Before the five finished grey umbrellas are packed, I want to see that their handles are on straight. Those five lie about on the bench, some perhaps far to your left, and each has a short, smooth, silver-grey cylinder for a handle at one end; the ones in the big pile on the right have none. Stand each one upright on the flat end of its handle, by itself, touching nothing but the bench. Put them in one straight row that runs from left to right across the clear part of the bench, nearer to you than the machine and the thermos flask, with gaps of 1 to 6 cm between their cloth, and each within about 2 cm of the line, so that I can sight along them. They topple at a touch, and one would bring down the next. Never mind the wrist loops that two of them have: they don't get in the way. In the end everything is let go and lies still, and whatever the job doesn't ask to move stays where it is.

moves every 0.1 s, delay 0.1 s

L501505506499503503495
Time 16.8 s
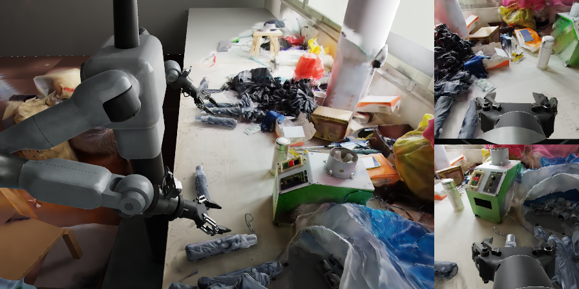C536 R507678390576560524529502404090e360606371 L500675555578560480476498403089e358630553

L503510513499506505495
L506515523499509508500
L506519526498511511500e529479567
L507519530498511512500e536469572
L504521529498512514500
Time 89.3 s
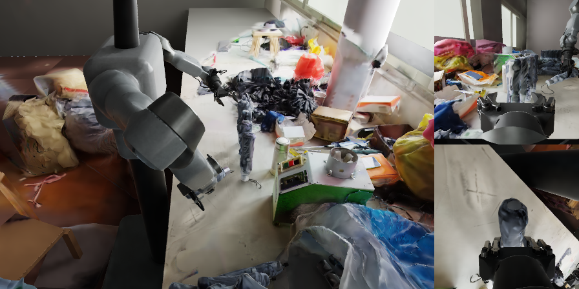C536 R488696449502575566444447563050e473567343 L519675572545516412411499454083e418611607

R508491498503516511490
R511491498503516511490
R512491498503516511490
R515491499504516511490e481509490
R516491500504515511490e483510491
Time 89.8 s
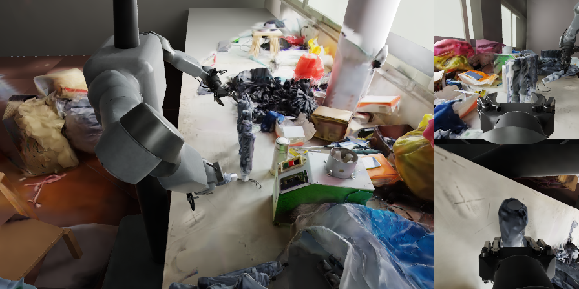C536 R491693448505573568476435572050e464569338 L519675572545516412411499454083e418611607

R521489503504516511490
R523488505504515511490
R523489505504514511490
R522491505504514511490
R522491506504514512490
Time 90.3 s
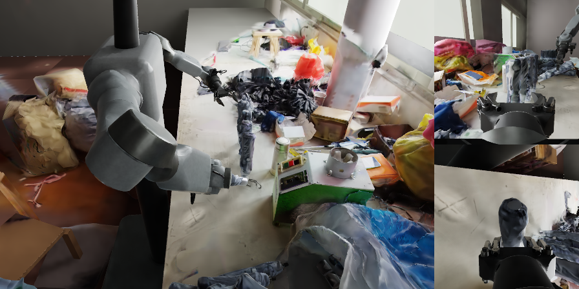C536 R501688449509570571512428569049e462570337 L519675572545516412411499454083e418611607

R521491506504514512490
R521492506503513512490
R520492507503513513490
R520492507503513513490
R519493507503513512490e510498505
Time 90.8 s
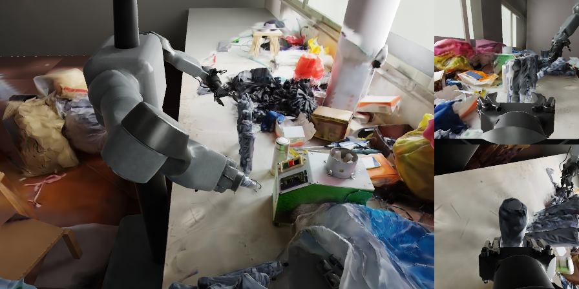C536 R511684451511567573546431556050e467569339 L519675572545516412411499454083e418611607

R518494507503513513490
R518494507503513513490
R517495506503512513490
R516495506503512513490
R516496506503512514490
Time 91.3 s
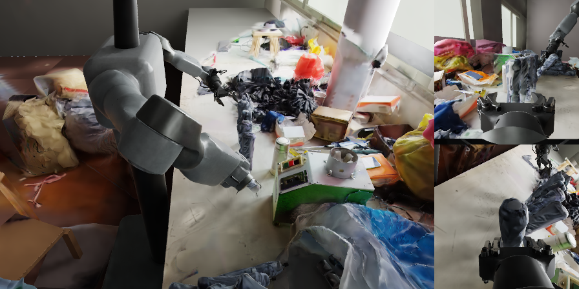C536 R519682454512566574573444538050e473567342 L519675572545516412411499454083e418611607

R515496507502511514490
R514497506502511514490
R513497506503511514490e509501506
R512499505502511514490
R512500506502511514490
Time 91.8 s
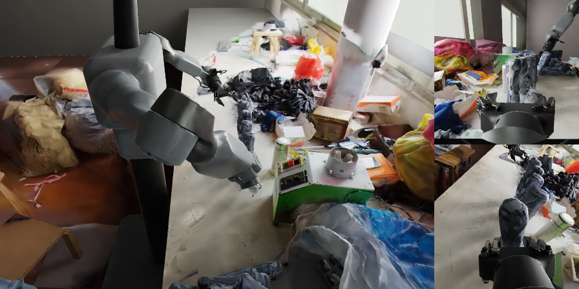C536 R525681456510566575592465518050e478566346 L519675572545516412411499454083e418611607

R507499505502506508490
R506500503501505508490
R506500504502507511490
R508499504502506509490
R507500503501506509490
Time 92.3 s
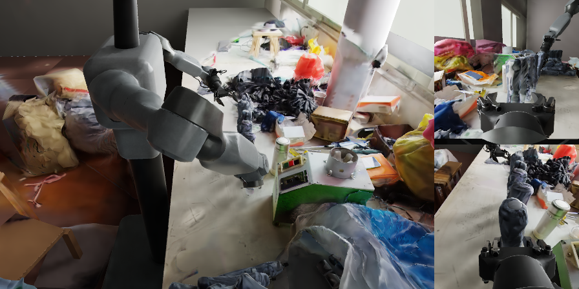C536 R529681458507565576599484504050e482567348 L519675572545516412411499454083e418611607

R507500504501507511490
R505499504502505507490
R504499503501503504490e501505500
R504500502501504506490
R505498502502503503490
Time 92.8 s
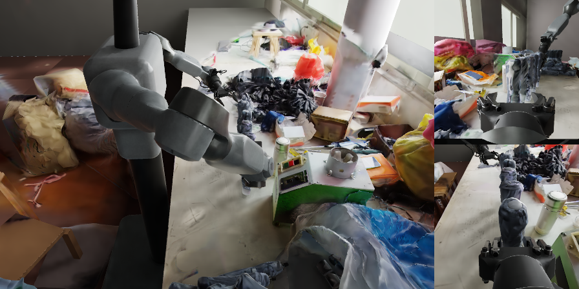C536 R530682460505565576600499495050e484568350 L519675572545516412411499454083e418611607

R503499500
R501498501
R502498501
R502498501
R502498501
R501498500
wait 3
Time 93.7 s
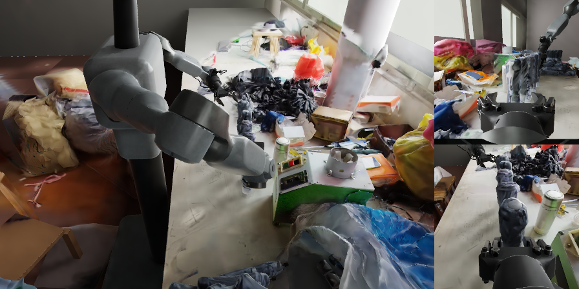C536 R531682460505564577600500493049e485569350 L519675572545516412411499454083e418611607

hold
R500502501
R500505501
R499507500
R500508499
R501508500
R501508500
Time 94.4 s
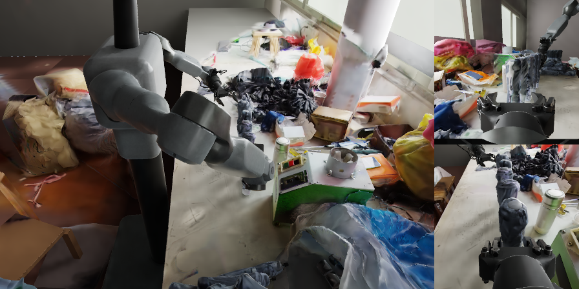C536 R531684460505563577600500493049e485570350 L519675572545516412411499454083e418611607

R500507500
R500509499
R499509499
R500500500500500500490
R500500500
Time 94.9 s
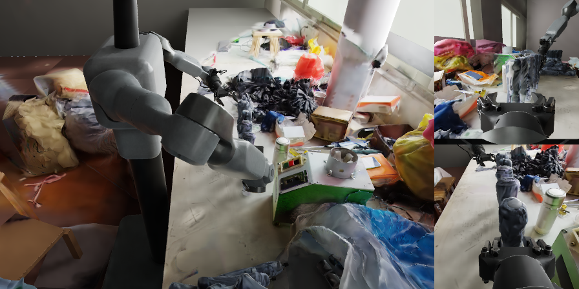C536 R531685461505562578600500493049e487571351 L519675572545516412411499454083e418611607

hold
R499502499
R499502499
R499502499500500500536
R499502499500500500536
R499502499500500500531
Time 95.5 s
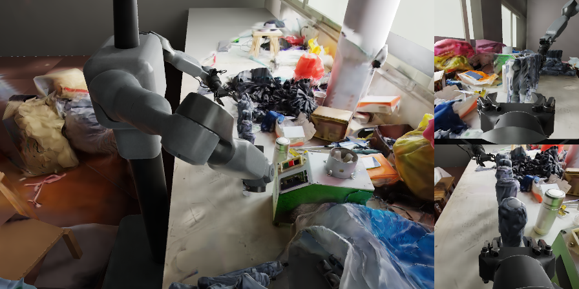C536 R532685461506562578600499493062e487571351 L519675572545516412411499454083e418611607

R499501499500500500512
hold
hold
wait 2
R499497493
R499494485
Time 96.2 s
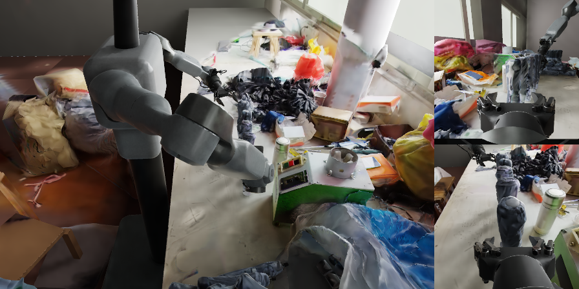C536 R531685460506562578600499493084e486571350 L519675572545516412411499454083e418611607

R500488476
R501485471
R502483468
R502483466
R503483468
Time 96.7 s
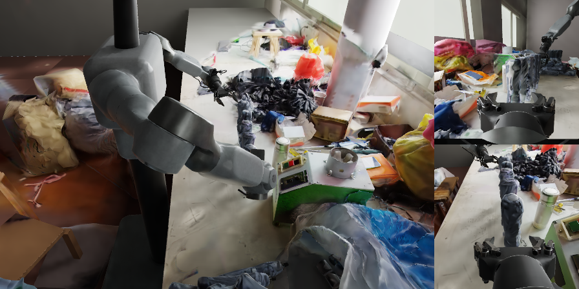C536 R529679448504563578600500494084e475569343 L519675572545516412411499454083e418611607

R503478464
R503473458
R506470463
R507469473
R506479487e477515491
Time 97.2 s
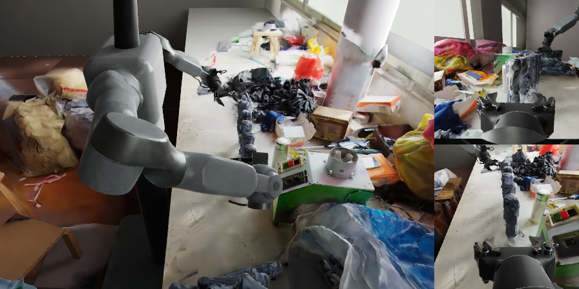C536 R528669431504563578600501494084e457572335 L519675572545516412411499454083e418611607

R506491496e490509496
R503498499
hold
R502499499
R501499499
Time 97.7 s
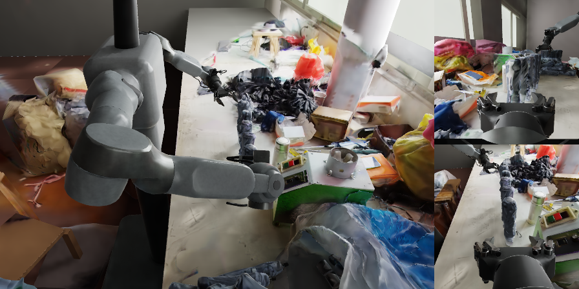C536 R529665429506562578600500493084e451575333 L519675572545516412411499454083e418611607

hold
hold
hold
hold
hold
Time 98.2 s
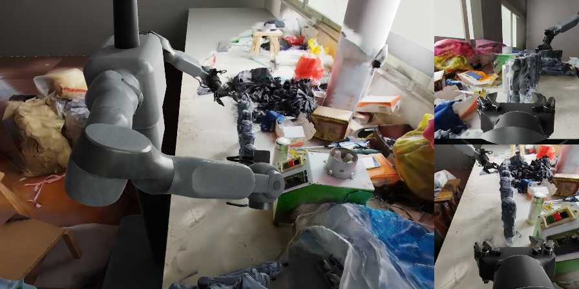C536 R529665429506562578600499493084e451575333 L519675572545516412411499454083e418611607

hold
hold
hold
hold
hold
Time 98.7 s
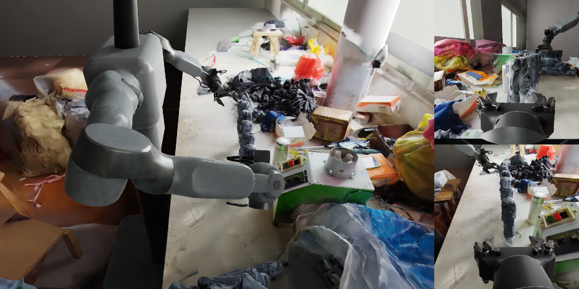C536 R529665428506562578600499493084e451575333 L519675572545516412411499454083e418611607

done
